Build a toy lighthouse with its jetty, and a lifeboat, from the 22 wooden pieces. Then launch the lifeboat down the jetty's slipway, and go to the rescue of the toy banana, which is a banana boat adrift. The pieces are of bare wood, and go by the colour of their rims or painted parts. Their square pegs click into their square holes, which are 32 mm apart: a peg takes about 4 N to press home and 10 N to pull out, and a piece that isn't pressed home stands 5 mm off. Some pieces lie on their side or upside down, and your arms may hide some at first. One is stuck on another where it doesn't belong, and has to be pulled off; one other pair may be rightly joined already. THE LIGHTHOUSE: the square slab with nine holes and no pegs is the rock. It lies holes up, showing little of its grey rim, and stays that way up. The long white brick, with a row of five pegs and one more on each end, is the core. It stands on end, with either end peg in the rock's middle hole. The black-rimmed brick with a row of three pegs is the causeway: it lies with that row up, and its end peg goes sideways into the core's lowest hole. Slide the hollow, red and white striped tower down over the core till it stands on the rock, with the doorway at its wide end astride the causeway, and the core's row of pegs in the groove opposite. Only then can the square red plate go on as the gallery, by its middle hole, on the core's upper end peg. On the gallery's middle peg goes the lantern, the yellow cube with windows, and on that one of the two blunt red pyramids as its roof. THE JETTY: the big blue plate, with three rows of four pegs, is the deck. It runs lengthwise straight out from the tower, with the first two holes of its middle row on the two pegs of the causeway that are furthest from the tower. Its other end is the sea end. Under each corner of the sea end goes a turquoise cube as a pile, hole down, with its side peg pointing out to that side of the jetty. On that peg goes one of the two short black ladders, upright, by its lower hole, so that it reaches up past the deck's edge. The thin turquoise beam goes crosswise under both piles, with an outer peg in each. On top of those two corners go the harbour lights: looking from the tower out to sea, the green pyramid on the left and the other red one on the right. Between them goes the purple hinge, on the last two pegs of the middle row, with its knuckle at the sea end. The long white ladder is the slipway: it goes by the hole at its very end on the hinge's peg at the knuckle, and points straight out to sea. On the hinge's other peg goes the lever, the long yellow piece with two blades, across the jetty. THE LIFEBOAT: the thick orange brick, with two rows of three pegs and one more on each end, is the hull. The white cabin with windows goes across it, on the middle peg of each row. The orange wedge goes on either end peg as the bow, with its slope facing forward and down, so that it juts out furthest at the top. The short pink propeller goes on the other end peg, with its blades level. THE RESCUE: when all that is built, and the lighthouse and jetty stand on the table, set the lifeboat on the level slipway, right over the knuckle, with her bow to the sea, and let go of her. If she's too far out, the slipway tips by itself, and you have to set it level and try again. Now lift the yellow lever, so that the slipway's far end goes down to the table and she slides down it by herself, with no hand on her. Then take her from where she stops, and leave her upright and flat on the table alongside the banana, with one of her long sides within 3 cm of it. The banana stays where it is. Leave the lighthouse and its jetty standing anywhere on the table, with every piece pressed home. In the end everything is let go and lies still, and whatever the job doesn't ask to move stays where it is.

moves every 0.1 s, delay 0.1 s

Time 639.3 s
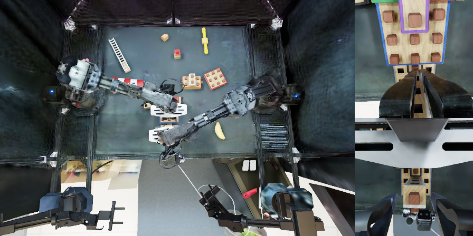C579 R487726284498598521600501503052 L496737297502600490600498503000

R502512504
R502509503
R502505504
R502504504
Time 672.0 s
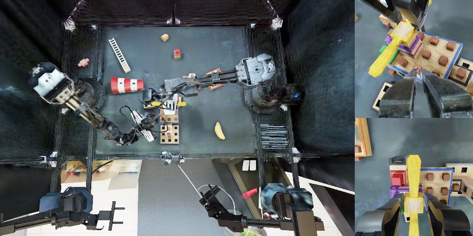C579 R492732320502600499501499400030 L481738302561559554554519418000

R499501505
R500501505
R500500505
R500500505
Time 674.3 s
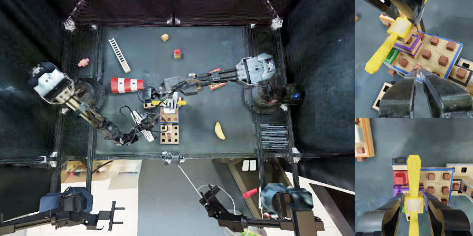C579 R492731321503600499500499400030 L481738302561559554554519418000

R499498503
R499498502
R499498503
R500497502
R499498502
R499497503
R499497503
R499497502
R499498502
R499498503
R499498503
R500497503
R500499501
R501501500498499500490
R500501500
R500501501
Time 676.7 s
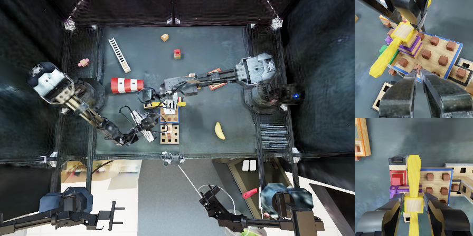C579 R492733320502600498502498400030 L481738302561559554554519418000

R499502505
R499502505
R500501504
R499501503
R500500503
R500500503
R499500503
R499499503
R500501503
R500501504
R499500503
R500500504
R499500503
R500500503
R500500504
R500500503
R500500503
R500500504
R499498502503500501490
R498495500505500502490
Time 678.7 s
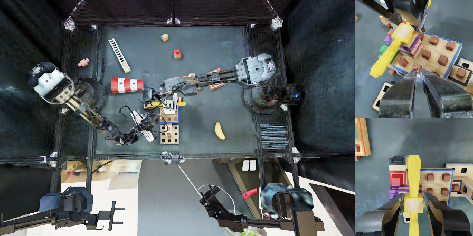C579 R492733320502600499502499400030 L481738302561559554554519418000

R499503497504500500490
R501507496
R502512498501500499490
R502510497
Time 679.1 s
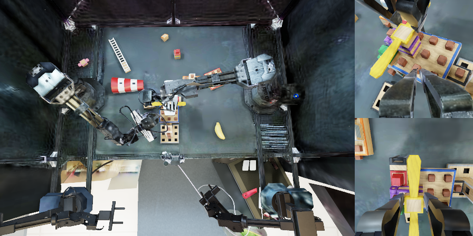C579 R492734320501600502502502400030 L481738302561559554554519418000

R503512497500500497490
R504514498500500496490
R504513497500500497490
R504512498500500497490
R503513498500500497490
R503512497500500497490
R503512498500500497490
R504512498500500497490
R503512498500501497490
R503513498500500497490
R501507499500500498490
R499501500500500500490
hold
R500503499
R500503499
R500503499
R500503499
R500504499
R500502500
R500503498
R500503499
R500503499
R500503500
R499503499
R501504499
R500502498
R501503498
R500503500
R500503499
R501503499
R500504499
R501503499
R500503500
R500503498
R500503500
R500502499
R500504499
R500502499
R500503499
R500502499
R500503499
R501507499
R503510499
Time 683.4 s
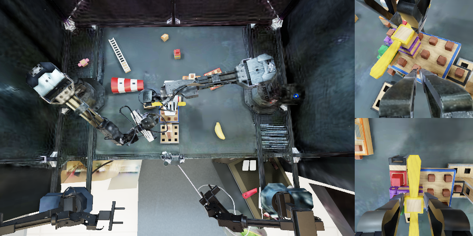C579 R492734320501600502502502400030 L481738302561559554554519418000

R504514498500500497490
R504515496500500496490
R504514497500500496490
R504514497500500496490
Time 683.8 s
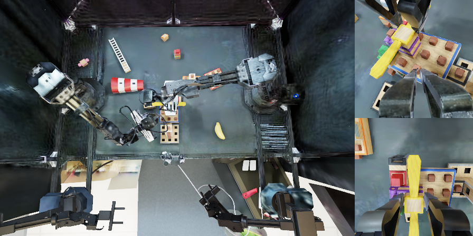C579 R492734320500600502502502400030 L481738302561559554554519418000

R504514498500500496490
R504513499500500496490
R504514498500500496490
R504514497500500496490
R504514497500500496490
R504513498500500496490
R502508499500500498490
R499500500500500500490
hold
R500502499
R500502499
R499502499
R499503499
R500502500
R500502499
R500502498
R500503498
R500502499
R500503499
R500502498
R500503499
R500502499
R500502499
R500503499
R500502499
R500503498
R500502499
hold
R500502499
R499502499
R500502499
R500503500
R499502499
R500503499
R500503499
R500502499
hold
R500502498
R499502499
R500503499
R500502498
R500502499
hold
R499502499
R500502498
hold
R500502499
R499493499500499501490
R499485499500499502490
R498482501
R497481503
R496482502499500503490
R497484501499500503490
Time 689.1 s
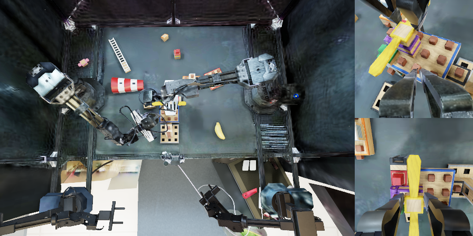C579 R492733320501600503502503400030 L481738302561559554554519418000

R496486502500501504490
R497487502500501503490
R496487501499500503490
R497487502499500503490
R497487502499501503490
R496487502500500504490
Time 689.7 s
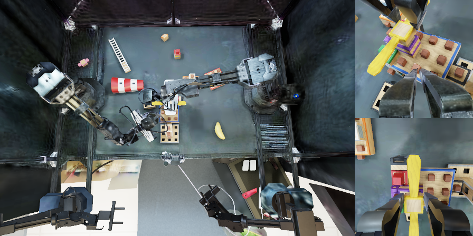C579 R492732321500600503502503400030 L481738302561559554554519418000

R497488502500501503490
R497488502499501503490
R498487501499500503490
R497488501499500503490
R497487502500501503490
R497487502500500503490
R497488501499500503490
R497487501499500503490
R497488501499500503490
R497487501500500504490
R497488502500501503490
R497487501499500503490
R498488501499500503490
R497488502500500503490
R497488501500500503490
R497488502500501503490
R497488501499500503490
R497487501499500503490
R497488501500500503490
R498492501
R499496502500501502490
R500498501500500501490
R500498502
R500499501
R500498501
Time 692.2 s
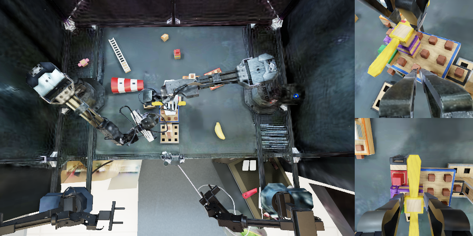C579 R492733321500600503502503400030 L481738302561559554554519418000

R500500501
R500501501
R501499501500501500490
R501501501
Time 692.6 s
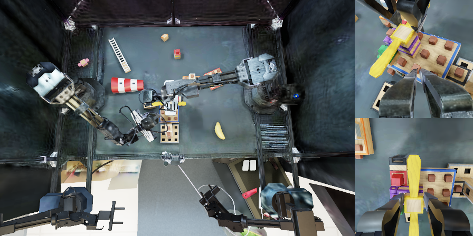C579 R492734320500600502502502400030 L481738302561559554554519418000

R501501501500501499490
R502502501
R502502501
R502502501
R502502499
R502502501
R501502500
R502503500
R502502500
R502502500
R502502500
R502503500
R502502500
R502502501
hold
R501502500
R502502501
R502502499
R502502500
R501502500
R502502501
R501502500
R502502499
R502502500
R502502501
R502502499
R502502500
R501502500
R502502500
R502502501500500499514
R502503501500500499511
R501501500500500499507
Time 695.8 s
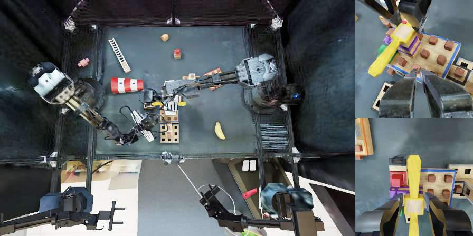C579 R493735321501600502502502400040 L481738302561559554554519418000

hold
R499498501
R498496499
R496486501499500503500
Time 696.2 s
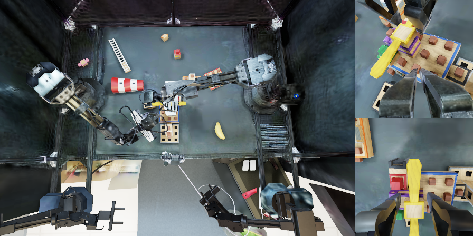C579 R493735321502600503502503400040 L481738302561559554554519418000

R494475502499500505500
R492475502500500504500
R492477502500500503500
R489483502500500503469
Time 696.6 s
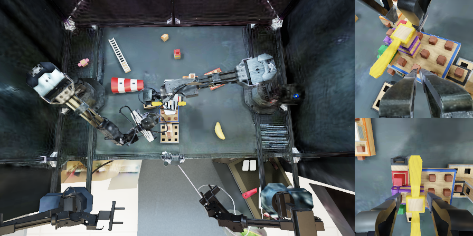C579 R492731321501600503501503400040 L481738302561559554554519418000

R486489501499499502469
R489494502500499501481
R493496502
R497496501
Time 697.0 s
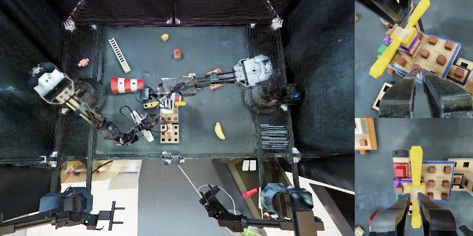C579 R489729321500600503501503400010 L481738302561559554554519418000

R497496500
R498501501
R498504500500501501500
R499505498500500501500
R501507496
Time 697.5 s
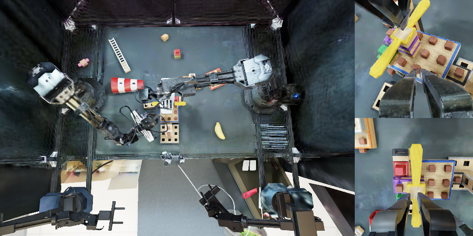C579 R489730321500600503501503400010 L481738302561559554554519418000

R502511495500499499500
R504516496500499497500
R505517496500499497500
R506517495500499496500
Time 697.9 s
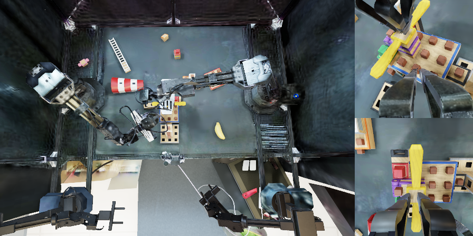C579 R489733321500600503501503400010 L481738302561559554554519418000

R506515496500499496500
R505513495500499497500
R505512496500499497500
R504511496500499497500
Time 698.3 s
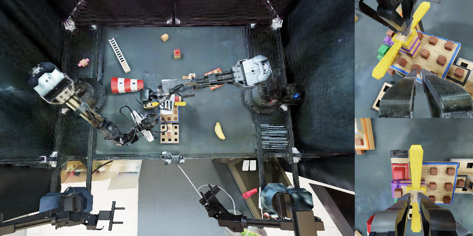C579 R489733321501600503501503400010 L481738302561559554554519418000

R505512496500499497500
R505513495500499496500
R504511495500499497500
R505512495500499497500
R502506496500499498500
R501499497500499500500
R499487497500499502500
R498477497499498503500
R498472500500498503500
R497469502499500503500
R497474500499499503500
R497480501499500504500
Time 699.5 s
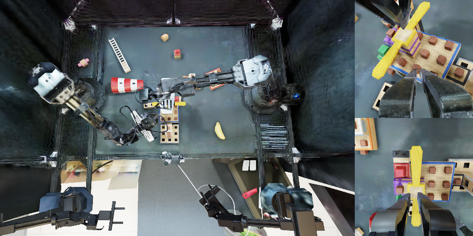C579 R489728321502600503502503400010 L481738302561559554554519418000

R498484502500500504500
R498486499500499503500
R498487500500499503500
R498487498499499503500
